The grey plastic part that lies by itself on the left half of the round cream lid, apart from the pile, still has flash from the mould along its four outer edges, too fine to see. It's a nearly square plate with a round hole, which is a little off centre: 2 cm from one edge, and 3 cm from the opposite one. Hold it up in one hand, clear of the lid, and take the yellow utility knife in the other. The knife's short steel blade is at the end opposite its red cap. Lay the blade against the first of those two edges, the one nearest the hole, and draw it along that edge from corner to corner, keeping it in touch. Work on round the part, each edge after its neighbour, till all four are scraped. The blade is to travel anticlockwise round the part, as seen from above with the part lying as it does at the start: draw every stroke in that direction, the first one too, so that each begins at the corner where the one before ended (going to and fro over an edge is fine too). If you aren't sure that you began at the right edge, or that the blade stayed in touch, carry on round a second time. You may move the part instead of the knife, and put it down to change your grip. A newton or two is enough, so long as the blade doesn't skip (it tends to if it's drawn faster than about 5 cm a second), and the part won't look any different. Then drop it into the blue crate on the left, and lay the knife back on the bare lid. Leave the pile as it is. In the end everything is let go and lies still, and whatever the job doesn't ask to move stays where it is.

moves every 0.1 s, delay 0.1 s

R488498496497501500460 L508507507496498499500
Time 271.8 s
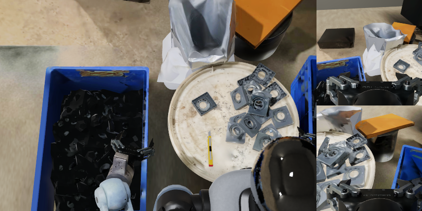C569 R648910392478562575596501528104e646850246 L484867367524555580596497473104e488831222

R476496493494502500460 L516513514492497497500
R464492491494501500460 L526512521492497496500e421479514
R463491491494501499464 L527515521490497496500
R465492491494501500476e497500499 L528523513487498497500e393459539
R465491492494502500487e566471513 L529526513486497497500e414476556
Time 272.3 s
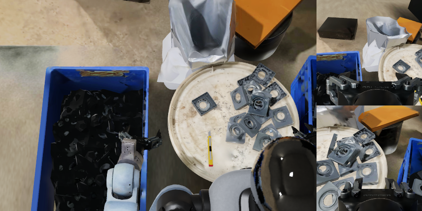C569 R636908388481570569597504524047e646849246 L490872376521564574598489482104e467827230

R465492490493502499500 L529523516488497498500
R463498483490500497500e590457544 L525519518490497498500
R458497482490499498500e563470551 L524517520491496497500e474516563
R461492488493500498500 L523517522491495498500e484520564
R463491491494501499500 L523516521491495498500
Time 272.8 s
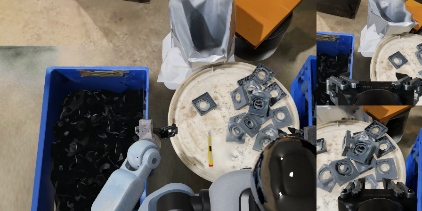C569 R619906383485579560598506518039e675837260 L503883383518578561598482494104e444827260

R462491491494500499500e510502545 L524515522491495498500
R463491492494501499500e504507547 L525516523490495498500e512529557
R465491493494501499500 L523515523491495498500e511522556
R464493493494501499500 L522516524491494499500
R462494492494502499500e478522535 L524518523490493499500
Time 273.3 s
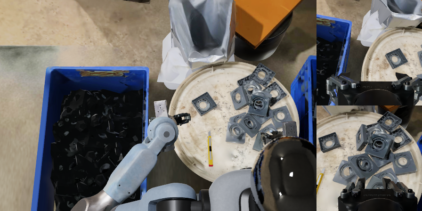C569 R602903378488586549599506513039e677841280 L514892392514587547598480508104e449841288

R464495492494502500500e476520532 L524516522491494498500e518512549
R466501493494502500500 L522517522491494499500e513503549
R467507493494502499500 L519519522491493501500
R467509492494502499500e472516527 L522518520491493500500
R469512492494502499500e499485570 L522518519490493500500e519498545
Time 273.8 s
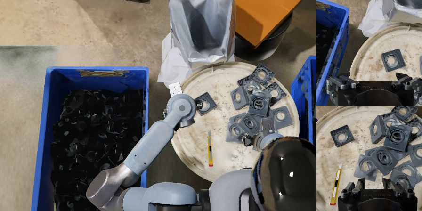C569 R585904374491592539599506508039e664851296 L526901401510594533596482523104e462849311

R469513493494502498500 L521518521490492500500e509484554
R476513497495501496500 L518517522491493501500
R473513496495501496500e480470574 L519518522491493502500
R472513496495502497500e472475562 L520519520490493502500e520482547
R475512498496501497500 L516516520491494502500e521483541
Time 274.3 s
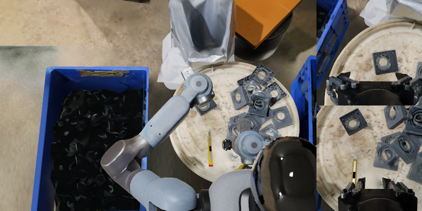C569 R568910369494596527600506502039e660841330 L539910410506598517591487539104e473845332

R485508499497501498500 L508510514495496502500
R488507498497502498500e483490521 L507509511496496502500
R487507498497502498500e482488523 L509510509495496501500e512487522
R486506500 L510509509496496501500e509483524
R490506499498501499500 L503506510497497502500
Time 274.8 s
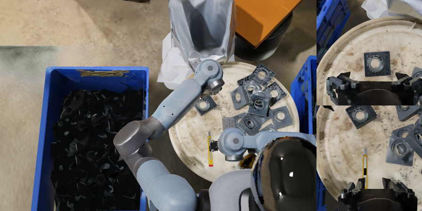C569 R559914367497598521600503500039e650836345 L545915415504600507588493547104e481839346

R491505498e488489516 L505506506497498501500
R493503499e490483520 L504505505498498501500
R495502503500500499500 L503505503498498501500e501483515
R495503500 L504504503e499479518
R495503500499501499500e490487514 L498502507499499502500
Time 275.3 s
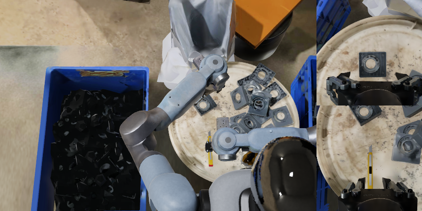C569 R555917366498598519600502499039e645832351 L549918418503600503586496550104e485834352

R495503499e489482518 L500503505498499501500
R496500504500500499500 L502503503
L500502501e499488509
Re499494505 Le497488508
Re500494504 L495500502
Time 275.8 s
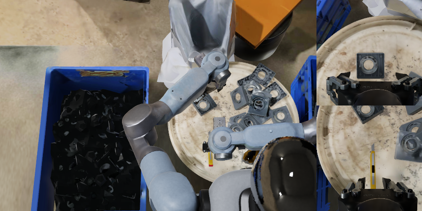C569 R553917366499599517600502498039e641828355 L550919419502600501586497551104e486829356

hold
hold
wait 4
R500506507 L500506501
R500512514 L499511501500499500500
R501518521e496492507 L499518500
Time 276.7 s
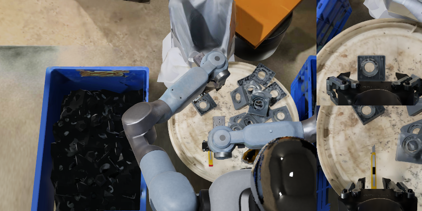C569 R553919368499599517600502498039e641827357 L549920420502600502586498552104e486828357

R500520521e494490508 L499521499e505498504
R502516522 L499519498e505496505
R502516514500499500500 L497514501
R501515508 L500511501
R502514505 L501510499
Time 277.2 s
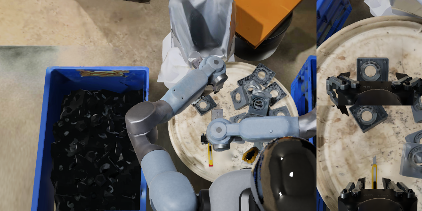C569 R553927377498598517600502499039e638825359 L548928420502600502585498552104e488828357

R501512503e494499502 L501509498499500501500
R501509502e495497503 L501506498
R501506502 L501505499
R500506502 L500506499
R500507500 L501506499e501497502
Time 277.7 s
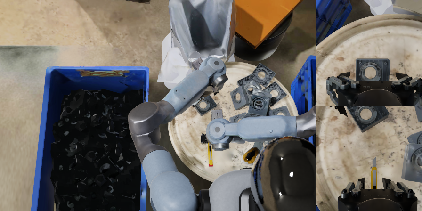C569 R553932378498599517600502499039e637825359 L548931420501600501585499552104e490829357

R501508499 L502506499e501497502
R501508499 L500504501
R500505499 L501502500
R500502498
R501502498
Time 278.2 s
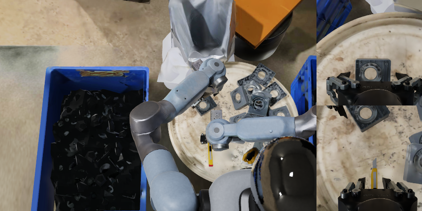C569 R553934379498598517600502499039e636826359 L548933420501600501585499552104e491828358

R501502498
R501502498
R500502498
R500502498
R501502498
R501502498
R500502498
R500502498
R501502498
R501502498
R500502498
R501503497
R501504496
R501504496500500500462 L500500500500500500460
R501504496500500500462 L500500500500500500460
R501502495499500500473 L500500500500500500460
R501501496499500499486 L500500500500500500460
R501502497499500500486 L500500500500500500460
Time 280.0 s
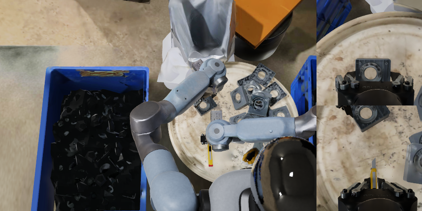C569 R553934379498598518600502499016e637826359 L548933420501600501585499552081e491828358

R501502497499500500486 L500500500500500500460
R502489499 L500492500
R502476500500499500490 L500485500
R504465507503497503490 L500477501502498498490
R507462509505494506490 L501474501503498497490
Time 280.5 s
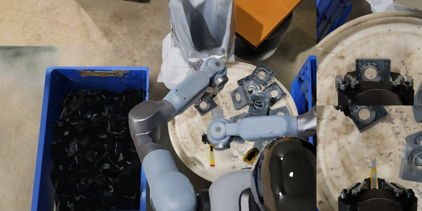C569 R554929378498598518600502500016e640823359 L548930419501600501585499552081e488828358

R514466512507491509490 L501474498504498495490
R515468513509490511490 L503475497506497494490
R521472512509490510490 L501478495507495493490
R519472511510489510490 L503481492507496491490
R512482506506493505490 L502488494504498494490
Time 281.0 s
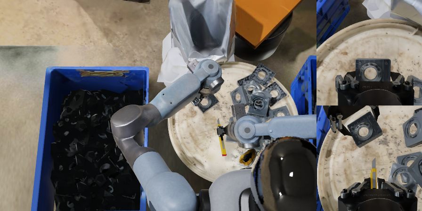C569 R562913386479593531597517517016e661812354 L548919418510599510581486557081e476826353

R512483505506493505490 L501489494505497494490
R514476511509491508490e539485474 L503485494507495492490
R517485508506495505490e529491479 L499490494504497495490
R512483506506495506490 L502488494504498494490
R514477510510491508490 L503484495506496492490
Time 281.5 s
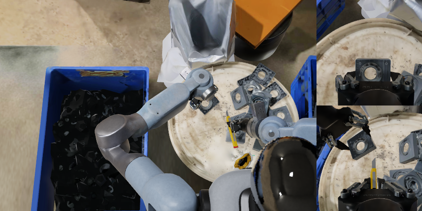C569 R569904390465585539592524531016e677805344 L549914415520596519575472560081e465827346

R516485509507495504490 L498490495504497495490
R514484508507495504490 L502489494504497494490e488508480
R515476511511492508490 L501484494506495491490e484508473
R516485509507496505490 L499489495504497494490
R514485508507496504490 L500489494504497494490
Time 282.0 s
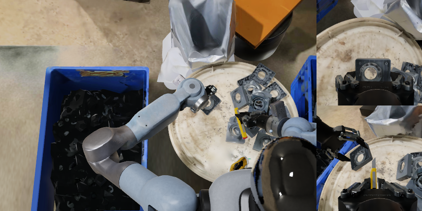C569 R577895395451573547585527546016e689798331 L549908412530591528567459561081e456829336

R515476513511493507490 L502484495506496491490
R517485511507496504490e514494476 L498490494503497495490
R516486511508496504490e512496478 L500489494503497494490
R516477513512494507490 L502484494506496491490e487504474
R518486512508498504490 L498491494504497494490e491504478
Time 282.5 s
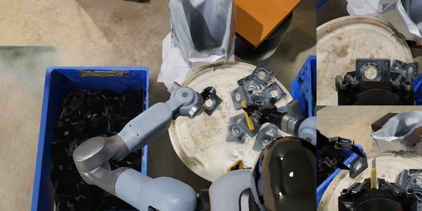C569 R584883401437557553575525561016e695793321 L549901410540583539556444561081e449828327

R508497505516488490490 L500490493503497494490
R500500500527476478490 L500484495505496491490
R501500501530473474490 L499483492506496490490
R500499501531473474490 L499484490506496489490
R500499501531473475490e500499501 L500483490505496489490e490500469
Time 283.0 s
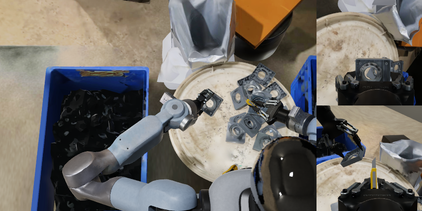C569 R586883401438557554550476583016e696790319 L550895407549573547544433559081e443828316

R500500501531473475490e500500500 L499484490505496490490e492501469
R501499502531474475490 L500482491505496489490
R501500501531474474490 L498484491505497489490
R487506505523481486490 L499485492505497490490
R474513508514487499490 L499487492504497491490e496499477
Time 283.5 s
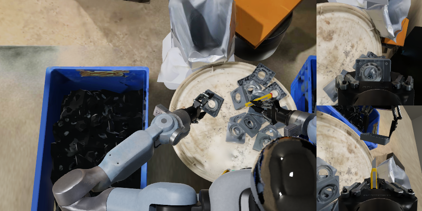C569 R585883402438557555486424563016e695790321 L550887402559558556526420555081e438826303

R478516507508491502490 L499490494503498493490e499502480
R481519509508493501490 L498490495503498493490
R475518511511491501490e482526519 L498487494503498492490
R478517507508492501490e484524514 L499489494502498493490
R480516511509494502490 L499489495503498493490e501501483
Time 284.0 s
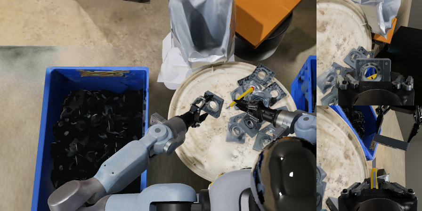C569 R571890406428546552477413544016e687799333 L550881399565546561512415551081e436825294

R474516512512492503490 L499487494504498491490e502503480
R478515508509493502490 L499490495503498493490
R482510505507496501490 L498496498501499497490
R479504501507496501490 L499498500
R480502498505496501490 L498499501
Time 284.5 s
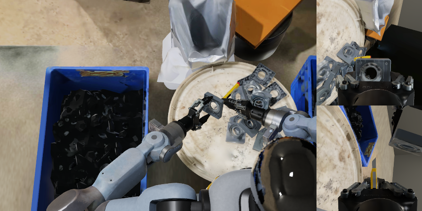C569 R560896410421535550475407527016e679808340 L550877397568536564502412548081e436825288

R488498498 L498499502e505507493
R491495496 L498499502e506508492
R490492493e501503497 L498499502
R491492494e502503497 L498500501
R494493497
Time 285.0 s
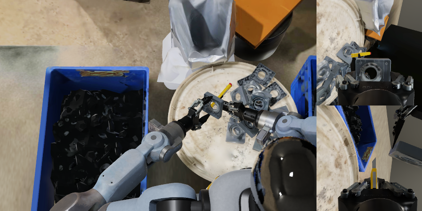C569 R554895408420534549474406523016e676810342 L550877397568536564502412548081e437827286

R495494497 L499499502
R495494497 L499499502e505507495
R495493497 L499499502e506508493
R495494498501500501490 L498499502
R497495500 L498499502
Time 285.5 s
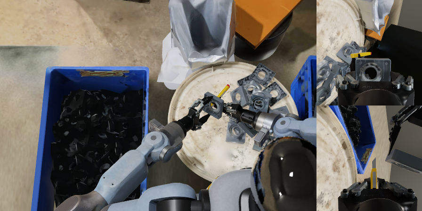C569 R551894406420534549474406523016e677810342 L550877397568536564502412548081e439829284

R498496501
R498496501
R498497501
R498497501
R498497501
R499497501
R499497501
R499498501
R499498501
R499498500
R499498500
R499498500
R499498500
R499498500
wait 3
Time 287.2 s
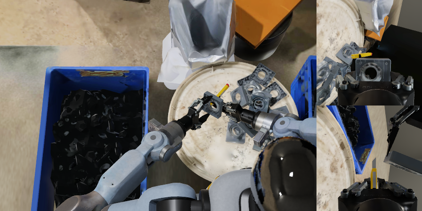C569 R551892406419533549475406523016e677810342 L550876397568536564502412548081e439829284

hold
R502493501
R504487501
R503487503
R500491502
R498493501 Le504506495
R499492502 Le505507494
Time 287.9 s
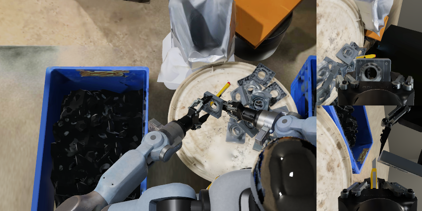C569 R551888406419533549475406523016e678808341 L550876397568536564502412548081e439829284

R502493500
R505494499 L500502498
R506494497 L500503498
R506494496 L500503498
R505494496 L500503498
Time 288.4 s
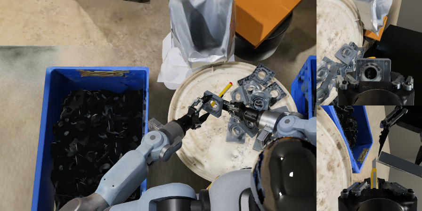C569 R553887405420534549475406523016e680807340 L550876398568535564501412547081e440831283

R505495496 L500503498e505506494
R505495496 L500503498e506507493
R505494496 L500502498
R505493496 L500502499
R505493496 L500502499
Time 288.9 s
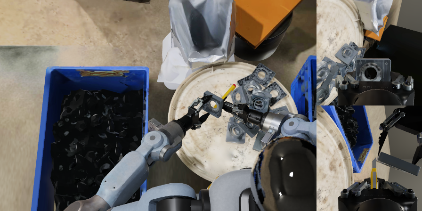C569 R557886402420534549475406523016e683805337 L550876397568536564501412548081e441832281

R504493496 L500502499
R504494496 L500502499
R504494495 L500502499
R505493495 L500502499e505505495
R505493496 L500502499e505506495
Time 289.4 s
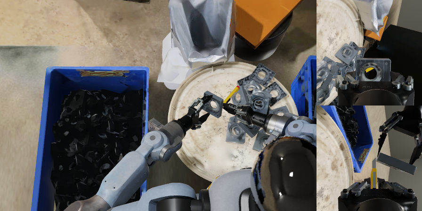C569 R559884400420534549475406523016e685803334 L550876397568536564501412548081e442833281

R504493496 L500502499
R504493496e506499491 L499502499
R504493496e507499491 L499502499
R504493496 L499502499
R504493495 L499502499
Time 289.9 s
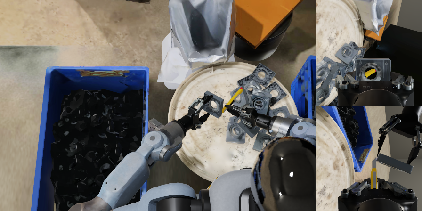C569 R562883398420534549474406523016e688802331 L550876397568536564501412548081e443834280

R504493495 L499502499
R504493495 L500502499e504504496
R504499495 Le505505496
R504505496
R495514499 L500500500514508514490
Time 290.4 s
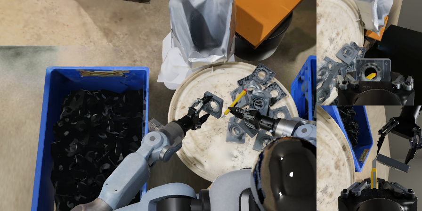C569 R565882395419533549475406522016e689801329 L550877397568537564502412548081e443834279

R488525501 L501496502529516528490
R483522506 L502496501534520533490
R484519511 L504495500535521534490
R485511515 L504496500533520532490e493492509
R487506514 L505495499528517527490e496495506
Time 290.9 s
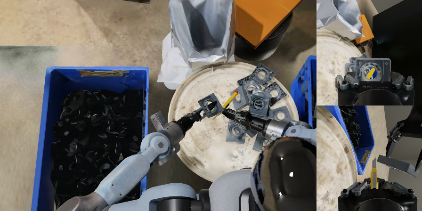C569 R558890398419533549476406522016e684808334 L549877397568537564555417489081e439829284

R491504512e492509504 L503496500521513520490
R493502511e495507502 L503495500516510515490
R495500509 L503495500513508512490
R495499507 L504496499510507509490
R496499506 L504495500509506507490
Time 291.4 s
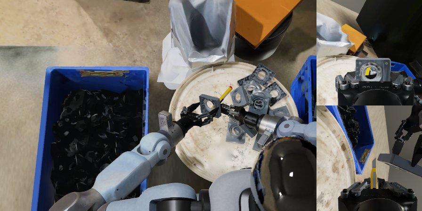C569 R553891403419533549475406523016e680811337 L549877397568537563572449453081e437826286

R496498507 L503495500508505507490
R497498507 L503497500508505507490
R496498507 L503496500508506507490
R497499506 L503496500506504505490
R499499504 L502497501503502502490e501502499
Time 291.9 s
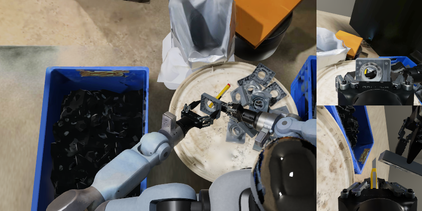C569 R551890406419533549475406523016e678811339 L549877397569537563573468440081e436825288

L503497499
L503497500
L502497501
L502497501
L502496500
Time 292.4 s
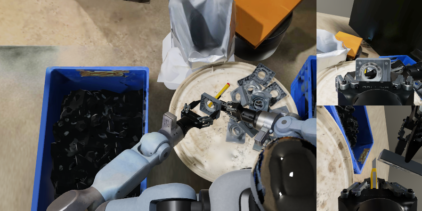C569 R551890406419533549475406523016e678811339 L549877397569537562573468439081e436825288

L502496500
L503496500
L503496500
L503496500
L503496500
L503496500
L502496500
L502497501
L501498501
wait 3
R497498502
R494495505
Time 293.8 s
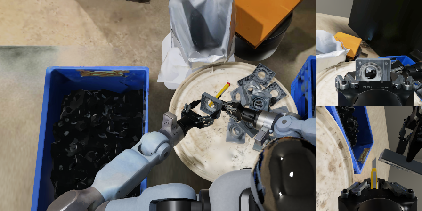C569 R551891406419533549475406523016e678811339 L550876397569537562572468439081e436825288

R494492504
R496491503
R501492499
R504492497
R505493495 L499503499
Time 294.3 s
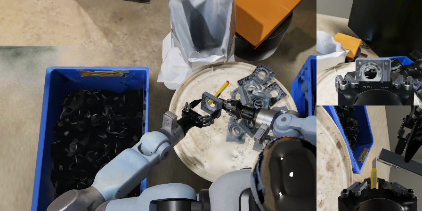C569 R551889407420534549475406523016e678810340 L550875397570536562572468438081e436825288

R504493494 L499503499
R504493494 L499503499
R504493494 L499503499
R504493495 L499503499
R504493495 L499503499
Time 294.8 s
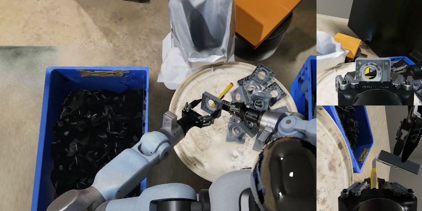C569 R554887405420534549475406523016e681808337 L550875397570536562572468438081e436825288

R504493495 L499502500
R504493494 L499502500
R504492494
R504492494
R504492494
